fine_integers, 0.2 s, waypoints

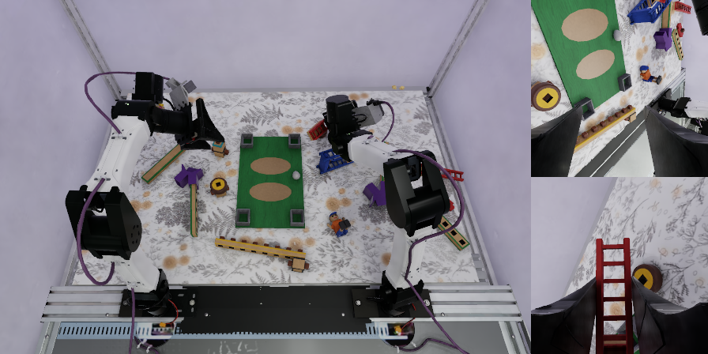R 536 -194 126, 85 -29 -43, -52 -48 -70, 31. L 367 161 224, 34 -72 -60, -19 -68 71, 63. Camera -169 11 944, 51 1 -86, 1 -100 -1
53563,-19396,12555,-19916,13964,-14644,3093,36738,16093,22436,22620,-422,4978,6302

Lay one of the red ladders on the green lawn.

53542,-15396,16555,-18321,13531,-14322,0,36757,12593,23936,21164,-625,3295,6366
